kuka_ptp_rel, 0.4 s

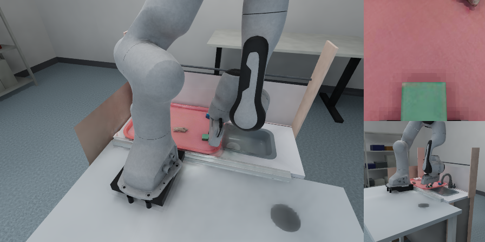R joints -40 34 -15 -146 -133 198 25, 192 -151 22, -4 20 -98, 98 19 0, 28. Camera -404 -233 541, 76 26 -60, 32 -95 0

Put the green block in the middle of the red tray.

PTP_REL {A1 1.85, A2 -2.57, A3 -1.22, A4 -1.67, A5 -0.72, A6 0.82, A7 0.92}
GRIP(23.1)
